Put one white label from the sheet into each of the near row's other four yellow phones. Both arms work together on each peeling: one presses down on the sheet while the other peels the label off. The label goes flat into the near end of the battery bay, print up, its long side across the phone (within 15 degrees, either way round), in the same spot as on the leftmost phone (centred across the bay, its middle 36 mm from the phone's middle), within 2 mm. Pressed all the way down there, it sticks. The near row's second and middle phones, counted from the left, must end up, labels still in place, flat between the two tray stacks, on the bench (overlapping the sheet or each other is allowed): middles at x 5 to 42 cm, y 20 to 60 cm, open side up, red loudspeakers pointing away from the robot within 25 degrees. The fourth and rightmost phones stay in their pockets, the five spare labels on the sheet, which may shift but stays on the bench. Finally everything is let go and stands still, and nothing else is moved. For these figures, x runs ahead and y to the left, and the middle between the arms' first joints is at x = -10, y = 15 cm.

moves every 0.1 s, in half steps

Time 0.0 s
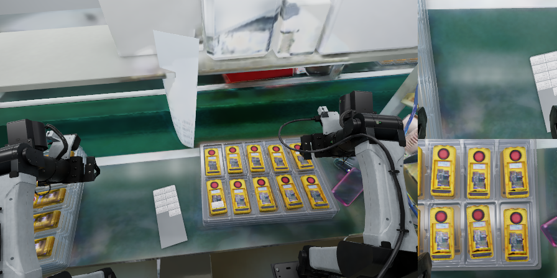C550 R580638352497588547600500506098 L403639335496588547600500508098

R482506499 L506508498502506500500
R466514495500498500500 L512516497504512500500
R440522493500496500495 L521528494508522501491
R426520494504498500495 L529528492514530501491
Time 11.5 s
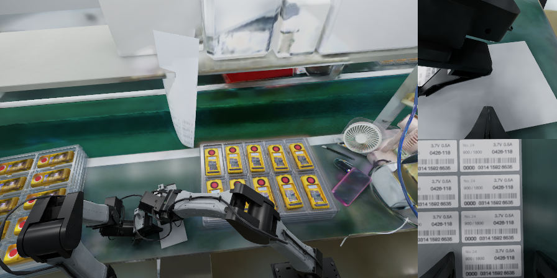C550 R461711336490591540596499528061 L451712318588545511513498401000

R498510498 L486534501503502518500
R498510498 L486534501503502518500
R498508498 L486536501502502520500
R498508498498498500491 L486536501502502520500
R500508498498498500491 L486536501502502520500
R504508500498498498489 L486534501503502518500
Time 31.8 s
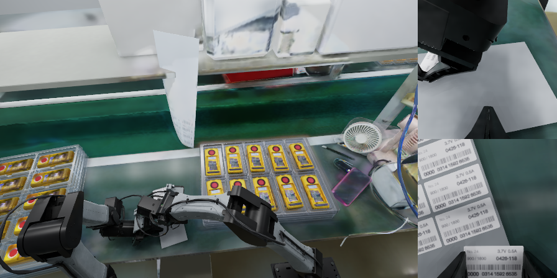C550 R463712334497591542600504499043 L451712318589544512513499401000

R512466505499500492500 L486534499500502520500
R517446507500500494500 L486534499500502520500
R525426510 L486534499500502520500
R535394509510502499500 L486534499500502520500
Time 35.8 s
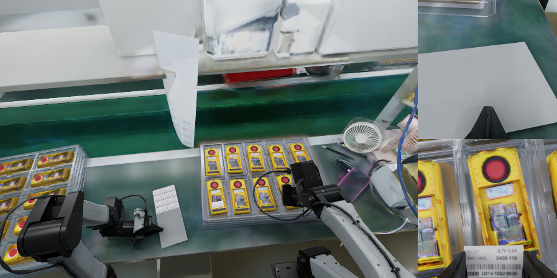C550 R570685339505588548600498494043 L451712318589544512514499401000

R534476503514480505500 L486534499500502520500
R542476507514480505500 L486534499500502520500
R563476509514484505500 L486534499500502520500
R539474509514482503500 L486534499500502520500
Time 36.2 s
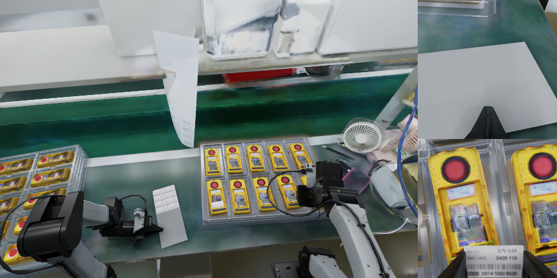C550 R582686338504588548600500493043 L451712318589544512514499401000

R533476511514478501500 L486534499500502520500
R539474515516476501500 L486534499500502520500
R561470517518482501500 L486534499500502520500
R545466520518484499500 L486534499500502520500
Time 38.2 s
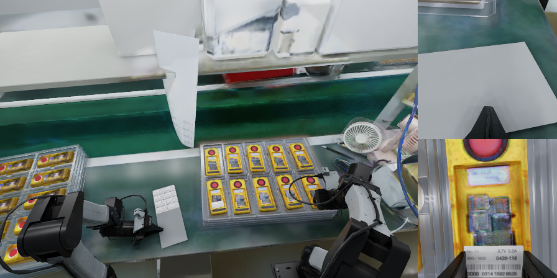C550 R598697338496593536600503502043 L451712318589544512514499401000

R501468518510498495500 L486534499500502520500
R501468518510498495500 L486534499500502520500
R500466520512498497500 L486534499500502520500
R501468518510498497500 L486534499500502520500
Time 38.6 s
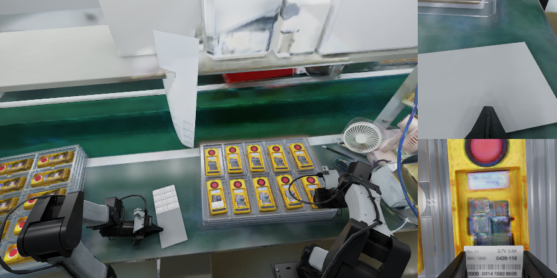C550 R598695339497593538600502503043 L451712318589544512514499401000

R499474512510500499500 L486534499500502520500
R496484506506500500500 L486534499500502520500
R496494502 L486534499500504520500
R494500500 L486534499500502520500
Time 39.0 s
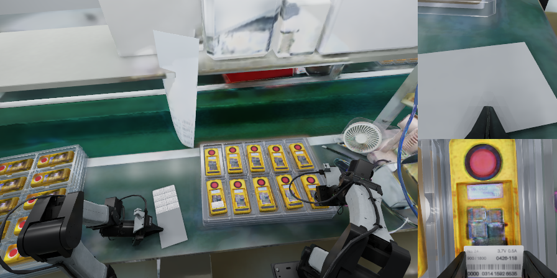C550 R599692341499591541600500503043 L451712318589544512514499401000

R494502500 L486534499500502520500
R496502500 L486534499500502520500
L486534499500502520500
L486534499500502520500
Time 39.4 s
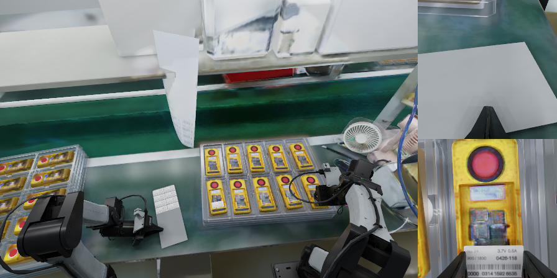C550 R598692341498591541600501503043 L451712318589544512514499401000

L486534499500502520500
L486534499500502520500
L486534499500502520500
R498508498500494500500 L486534499500504520500
R496514498500488500500 L486534499500502520500
R496512498500488500500 L486534499500502520500
R498516498498492498500 L486534499500502520500
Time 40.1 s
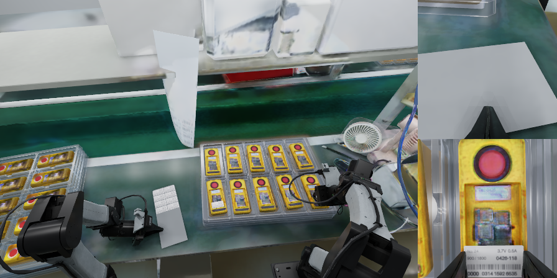C550 R598693341496591541600502506043 L451712318589544512514499401000

R500518496 L486534499500502520500
R502520496 L486534499500502520500
R502522496 L486534499500502520500
R500522496 L486534499500504522500
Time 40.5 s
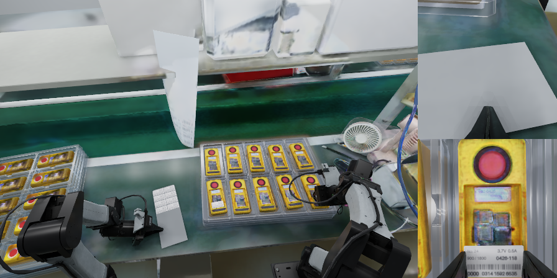C550 R598693341496591541600502507043 L451712318589544512514499401000

R500522494 L486534499500502520500
R500520494 L486534499500502520500
R500518494 L486534499500502522500
R500518494 L486534499500502522500
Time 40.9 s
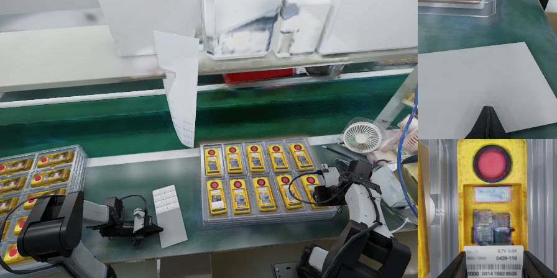C550 R598694341496591541600501507043 L451712318589544512514499401000

R500518494 L484534499500502520500
R500514494 L486534499500504520500
R502508496 L486534499502504520500
R504502498 L486534499500504520500
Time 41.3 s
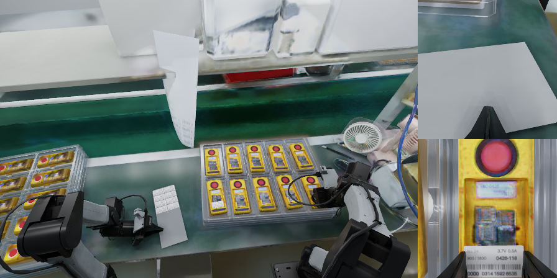C550 R597696341496591541600501508043 L451712318589544512514499401000

L486534499500504520500
L486534499500504522500
L486534499500502520500
L484534499500502520500
R502500498500500500514 L486534499500504522500
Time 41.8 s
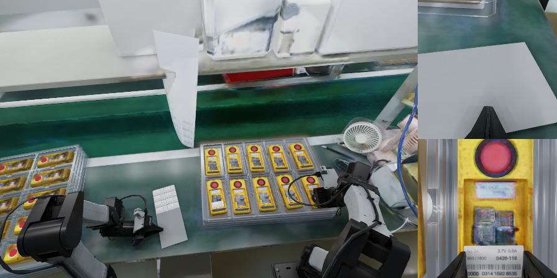C550 R597696341496591541600501508046 L451712318589544512514499401000

R500500498500500500511 L486534499502504522500
R498490500500498500506 L484534499500504520500
R496482500500494500500 L486534499500504520500
R498470500500484500500 L486534499500504522500
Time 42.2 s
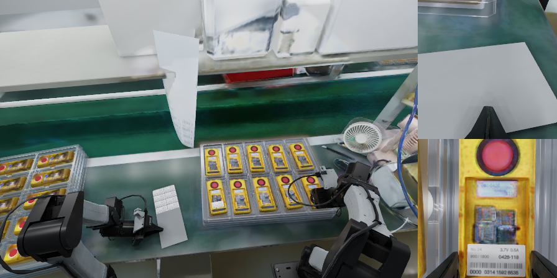C550 R597696340495592540599501510055 L451712318589544512514499401000

R498460502500474500500 L486534499500502522500
R498456506502466502500 L484534499500502522500
R494466504502460504500 L486534499500504522500
R488482499500458506485 L486534499502504522500
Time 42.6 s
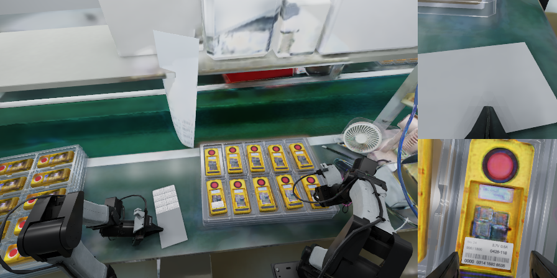C550 R599692341491592539597499524051 L451712318589544512514499401000

R484490499502456506485 L484534499502504522500
R484498499502454506475 L484534499500504522500
R486502501504454506482 L486534499500504522500
R488506503504456506491 L486534499500504522500
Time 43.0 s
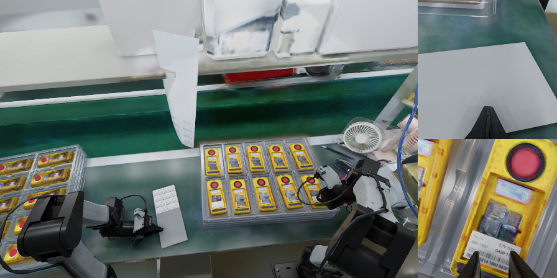C550 R598694340483592534590501544023 L451712318589544512514499401000

R488506503505460506500 L486534499500504522500
R490500505506472504500 L484534499500502522500
R492498505506482504500 L484534499500504522500
R492498505505490506500 L486534499502504522500
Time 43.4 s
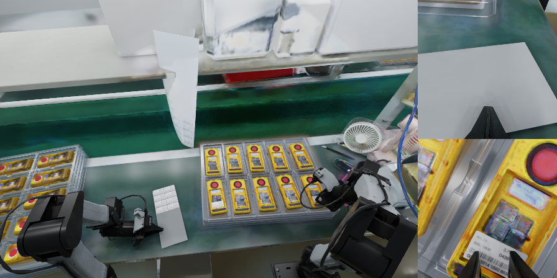C550 R597696340478592532583500555023 L451712318589544512514499401000

R492498505504496506500 L486534499500504522500
R492502505504498506500 L484534499500502522500
R492506505504498506500 L484534499500504522500
R490510503501498508500 L486534499500504522500
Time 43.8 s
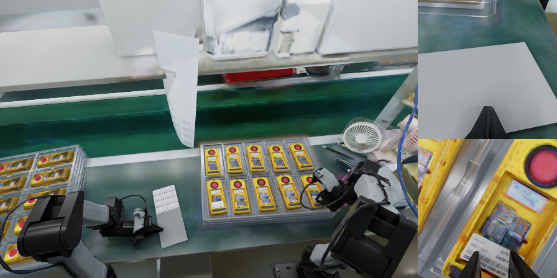C550 R598696340479592533583499556023 L451712318589544512514499401000

R490514501501498508500 L484534499500504522500
R488510501501500508500 L484534499500502522500
R488506501501500508500 L486534499500504522500
R488506501501500508500 L486534499500504522500
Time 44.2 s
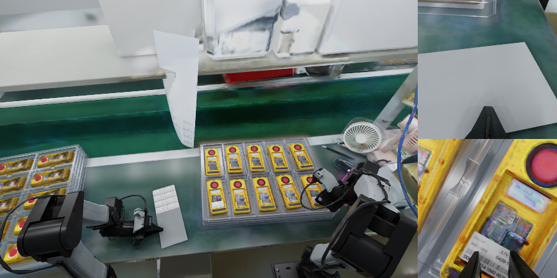C550 R598697340478592533583499556023 L451712318589544512514499401000

R490506499501500508500 L484534499502504522500
R490506499501500508500 L484534499500504522500
R490506499501500508500 L486534499500504522500
R488506501502500506500 L486534499500502522500
R488506501500500506500 L484534499500502522500
R494486500500500506500 L484534499502504522500
R502468498500500506500 L484534499502504522500
R502458500500500506500 L486534499500504522500
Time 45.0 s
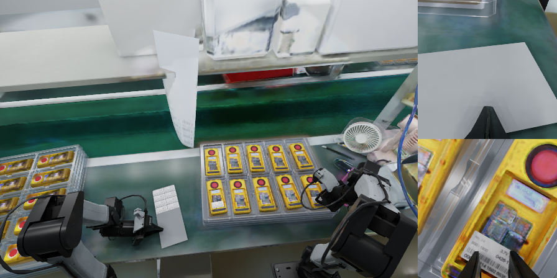C550 R598696340478592533583499557023 L451712318589544512514499401000

R500450502502500506500 L486534499500504522500
R492458501500500506500 L484534499500504522500
R484466497499500508500 L484534499500504522500
R482476497499500508500 L486534499500504522500
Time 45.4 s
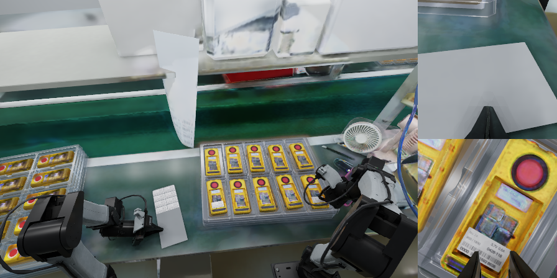C550 R599693341478592534582499557023 L451712318589544512514499401000

R484482499502502506500 L486534499500504522500
R488488501502502506500 L484534499500502522500
R488496503502502506500 L484534499500504522500
R486506501502502506500 L486534499500504522500
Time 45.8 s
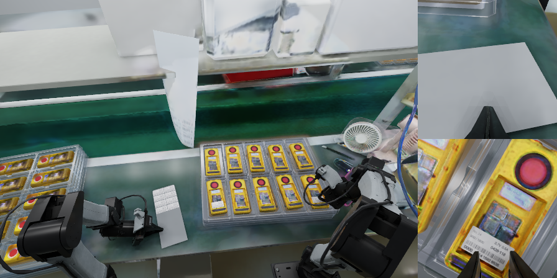C550 R599692341478592533583500556023 L451712318589544512514499401000

R486514501502502506500 L486534499500504522500
R486512501502502506500 L484534499500502522500
R488510503 L484534499500504522500
R490508505 L486534499502504522500
